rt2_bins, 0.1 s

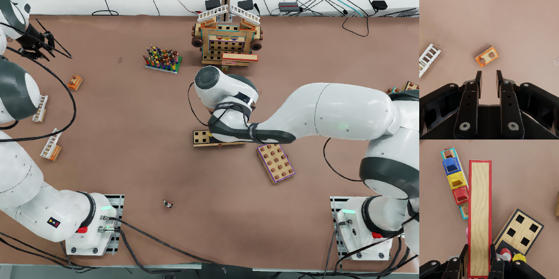R 364 14 121, 13 -17 -98, -80 -60 0, 31. L 583 708 210, 8 1 -100, 64 -77 5, 23. Camera -49 58 1044, 33 1 -95, 1 -100 -1

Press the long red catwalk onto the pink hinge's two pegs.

0 128 128 129 127 128 128 255 128 128 128 128 128 128 190
